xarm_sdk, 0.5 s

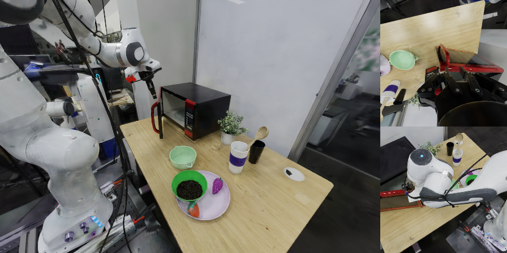R 476 288 331, 28 14 -95, 34 91 23, 40. Camera 67 -484 606, 58 64 -51, 74 -68 0
arm.set_servo_cartesian([475.9, 288.4, 331.2, 166.2, 11.9, 156.6])
arm.set_gripper_position(391)

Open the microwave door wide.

arm.set_servo_cartesian([557.0, 283.9, 329.2, 159.8, 6.0, 159.4])
arm.set_gripper_position(392)
